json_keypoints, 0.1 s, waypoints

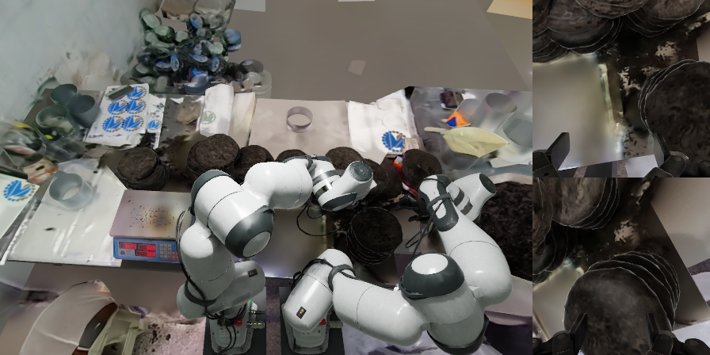R 322 -543 317, 16 31 -94, -54 -77 -34, 64. L 333 -297 339, 13 -10 -99, -23 -97 6, 90. Camera -189 16 1408, 53 -1 -85, -1 -100 0
{"right": {"points": [302.9, -580.4, 429.4, 344.4, -510.9, 331.3, 299.1, -575.9, 302.4]}, "left": {"points": [316.4, -285.5, 457.5, 319.9, -350.3, 342.6, 345.2, -243.9, 335.7]}}

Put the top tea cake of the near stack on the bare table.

{"right": {"points": [267.6, -599.6, 410.6, 306.8, -510.5, 328.6, 268.6, -572.8, 286.2]}, "left": {"points": [344.3, -339.2, 424.3, 313.2, -413.2, 319.7, 348.1, -312.3, 295.2]}}
